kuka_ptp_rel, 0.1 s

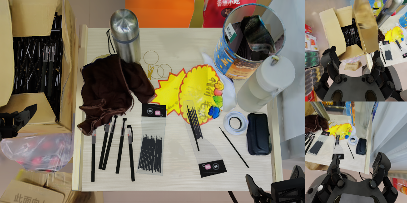R joints -136 -67 82 -118 -78 9 -5, 255 -216 117, 89 16 -42, 17 -98 -1, 104. L joints 99 -76 -114 -128 55 -21 -69, 388 338 259, 72 -18 -67, -22 -98 3, 101. Camera 226 52 977, 22 0 -98, 0 -100 0

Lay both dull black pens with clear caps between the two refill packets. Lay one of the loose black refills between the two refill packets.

R: PTP_REL {A1 1.69, A2 -0.10, A3 -1.18, A4 -1.10, A5 -0.97, A6 0.78, A7 4.35}
R: GRIP(90.9)
L: PTP_REL {A1 -3.17, A2 0.75, A3 2.28, A4 2.07, A5 1.29, A6 1.65, A7 -2.14}
L: GRIP(87.5)
